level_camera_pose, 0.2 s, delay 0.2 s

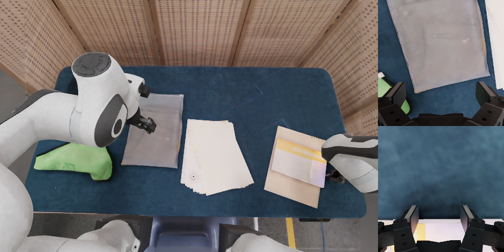R 569 836 133, 1 100 0, -33 0 -94, 52. L -179 630 240, 0 100 0, 95 0 -32, 85. Camera 858, -1 93 36, 100 1 0
R642709283501600500467500406052 L455657310500600500595500468085

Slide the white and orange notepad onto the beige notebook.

R641709284500600500466500406052
